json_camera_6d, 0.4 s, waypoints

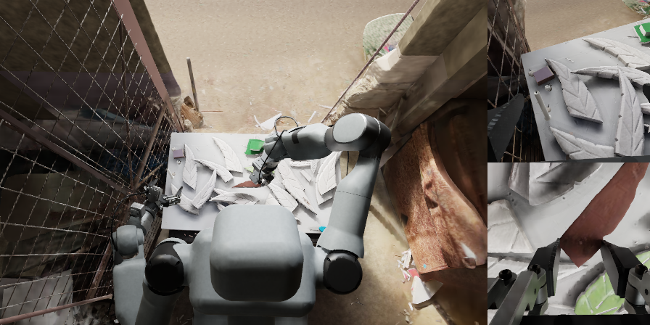R 66 87 1356, -17 46 87, -66 -71 24, 39. L -287 79 1211, 27 -55 79, 95 28 -12, 100. Camera 1389, -1 -31 -95
{"right": {"position": [0.066, 0.087, 1.356], "rotation": [-0.730, 0.534, -0.426, -0.662, -0.709, 0.245], "gripper": 0.039}, "left": {"position": [-0.287, 0.079, 1.211], "rotation": [0.157, -0.785, -0.599, 0.951, 0.285, -0.124], "gripper": 0.100}}

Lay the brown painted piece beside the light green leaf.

{"right": {"position": [0.059, 0.070, 1.386], "rotation": [-0.721, 0.547, -0.425, -0.672, -0.701, 0.238], "gripper": 0.033}, "left": {"position": [-0.287, 0.079, 1.211], "rotation": [0.157, -0.785, -0.599, 0.951, 0.285, -0.124], "gripper": 0.100}}
